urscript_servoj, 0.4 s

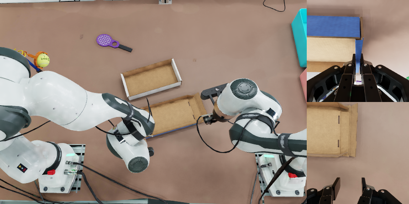R joints 42 -20 23 -163 13 144 36, 156 -211 138, 0 0 -100, 30 -95 0, 44. L joints -35 20 -46 -147 70 126 21, 152 164 35, 55 17 -82, -30 95 0, 10. Camera -65 22 1036, 33 4 -94, 1 -100 -4
servoj([0.7341, -0.3474, 0.4099, -2.8527, 0.2238, 2.5181, 0.6346]) # right
rq_move(129) # right
servoj([-0.6086, 0.3501, -0.8006, -2.5650, 1.2297, 2.2056, 0.3654]) # left
rq_move(227) # left

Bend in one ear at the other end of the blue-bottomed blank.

servoj([0.7346, -0.3509, 0.4093, -2.8520, 0.2242, 2.5142, 0.6342]) # right
rq_move(255) # right
servoj([-0.6018, 0.3508, -0.8010, -2.5655, 1.2288, 2.2139, 0.3719]) # left
rq_move(183) # left
